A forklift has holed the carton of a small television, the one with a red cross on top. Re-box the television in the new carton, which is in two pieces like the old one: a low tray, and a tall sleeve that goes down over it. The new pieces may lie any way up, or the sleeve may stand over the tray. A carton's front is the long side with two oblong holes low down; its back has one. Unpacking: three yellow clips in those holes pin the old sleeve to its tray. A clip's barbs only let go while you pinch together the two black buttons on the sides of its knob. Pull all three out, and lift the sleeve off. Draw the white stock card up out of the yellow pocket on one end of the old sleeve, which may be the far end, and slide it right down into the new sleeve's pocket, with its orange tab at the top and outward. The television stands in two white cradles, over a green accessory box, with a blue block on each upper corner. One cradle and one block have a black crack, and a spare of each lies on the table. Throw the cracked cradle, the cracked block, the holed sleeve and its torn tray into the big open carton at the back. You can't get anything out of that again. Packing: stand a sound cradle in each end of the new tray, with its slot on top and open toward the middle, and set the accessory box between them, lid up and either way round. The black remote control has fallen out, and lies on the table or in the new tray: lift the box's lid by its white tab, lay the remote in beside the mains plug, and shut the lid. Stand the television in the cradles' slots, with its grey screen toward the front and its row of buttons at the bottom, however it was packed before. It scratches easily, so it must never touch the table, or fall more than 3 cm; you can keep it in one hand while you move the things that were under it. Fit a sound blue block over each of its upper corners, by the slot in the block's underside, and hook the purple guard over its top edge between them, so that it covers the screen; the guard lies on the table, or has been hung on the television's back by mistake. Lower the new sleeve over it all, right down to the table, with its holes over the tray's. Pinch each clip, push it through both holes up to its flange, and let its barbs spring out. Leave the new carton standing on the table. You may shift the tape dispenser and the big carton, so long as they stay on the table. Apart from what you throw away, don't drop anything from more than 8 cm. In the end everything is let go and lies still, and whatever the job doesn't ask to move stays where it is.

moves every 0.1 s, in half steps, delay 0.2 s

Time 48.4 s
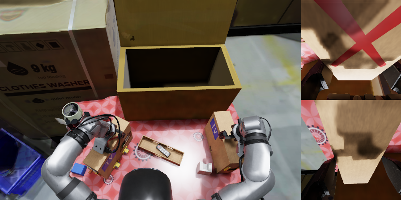C556 R579682325497597524400499491079e565626277 L458692333516593532411499546072e434627283

R477458486501506508500
R453480497502508518500
R432494507503506526500
R417506510501508532500
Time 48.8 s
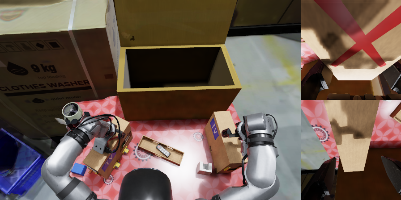C556 R577673322495597524400497494079e565623274 L458692333516593532411499546072e434627283

R411512511502508536500
R433506509501506528500
R432510507497508528460
R428520505493510531460
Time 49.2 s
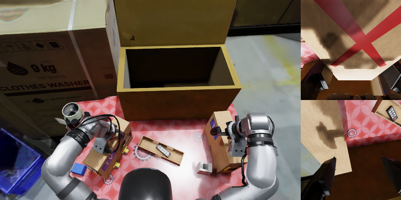C556 R565674323481595526402480499079e565624275 L458692333516593532411499546072e434627283

R416532504490514537474
R420536504488518537493
R424538501484522538500
R428538501483524536500
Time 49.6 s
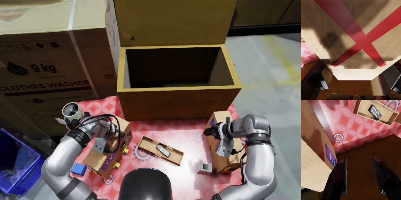C556 R554679324467591523407464508040e565626276 L458692333516593532411499546072e434627283

R430538501481526534500
R432536501481526532500
R434534502479528532500
R434532502479530530500e507528509
